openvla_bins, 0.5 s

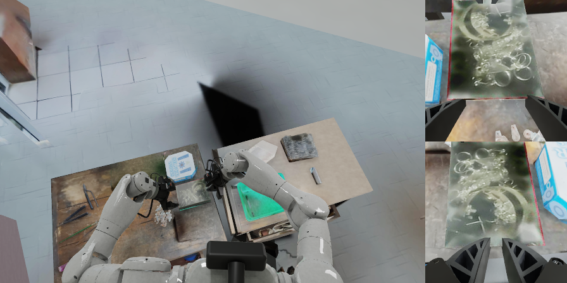R -14 210 1240, -49 51 71, -22 -86 47, 12. L -169 249 1217, 47 33 82, 23 85 -47, 79. Camera 1241, 2 -48 -88

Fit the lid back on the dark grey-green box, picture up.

132 130 135 128 128 128 33 124 132 133 128 128 128 222
